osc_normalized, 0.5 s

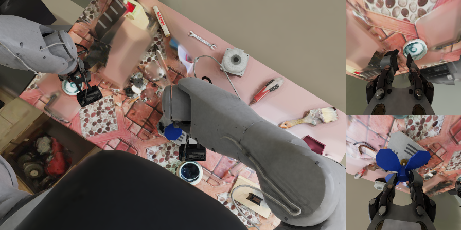R 330 49 137, 1 -2 -100, -55 83 -3, 30. L 271 409 40, 0 0 -100, -87 50 0, 19. Camera 198 8 1078, 13 8 -99, 54 -84 0

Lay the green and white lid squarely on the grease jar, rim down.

[-0.003, 0.000, -0.001, 0.000, 0.000, 0.000, 1.00, -0.013, -0.006, -0.088, -0.001, -0.002, 0.005, 0.66]
